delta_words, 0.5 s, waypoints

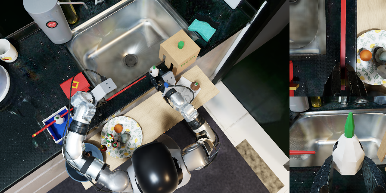R 45 994 427, -55 12 82, 83 1 56, 38. L -166 968 289, 34 91 24, 57 1 -82, 6. Camera 1070, 0 95 30, 100 0 0

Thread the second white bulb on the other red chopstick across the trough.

R left 10 down 7 near 10 tipaway 0 close 38 L right 1 up 8 away 4 tipaway 2 tipleft 1 close 6
